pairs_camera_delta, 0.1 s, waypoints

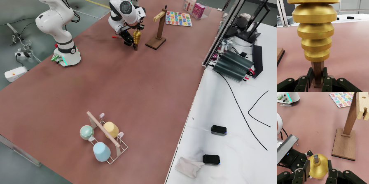R -8 -497 1162, 19 -12 97, 94 30 -15, 40. L -26 -411 1333, 65 75 -10, -70 54 -46, 25. Camera 859, 7 -59 -80

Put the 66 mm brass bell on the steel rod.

R: position x=-14 y=+28 z=-30 rotation rx=-1.9 ry=-0.4 rz=+1.2 grip=+2 | L: position x=+0 y=+0 z=-1 rotation rx=-0.1 ry=+0.0 rz=-0.1 grip=-25
